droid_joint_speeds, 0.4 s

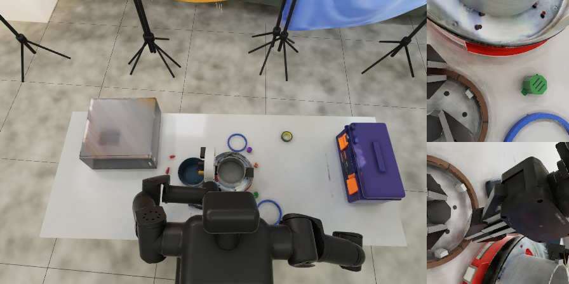R joints 9 -58 69 -107 -18 -9 -13, 135 -90 27, 45 69 -57, 84 -55 -1, 28. L joints -41 24 -95 -109 80 51 56, 193 -51 31, 26 -25 -93, -86 -49 -11, 9. Camera -19 35 1404, 38 1 -92, 3 -100 0

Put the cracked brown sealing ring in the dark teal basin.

[0.00, 0.00, 0.00, 0.00, 0.00, 0.00, 0.00, 1.00, 0.05, -0.15, 0.01, -0.01, 0.16, 0.15, 0.49, 1.00]
